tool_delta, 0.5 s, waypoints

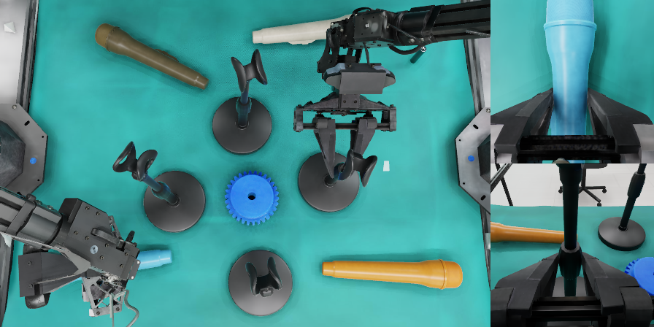R 147 670 126, -1 28 -96, -100 0 1, 23. L -267 775 -27, -47 88 -6, -14 0 99, 32. Camera 798, -1 98 20, 100 1 0

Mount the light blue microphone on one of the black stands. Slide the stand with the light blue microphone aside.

R512501495497500501477 L510500460502497494468
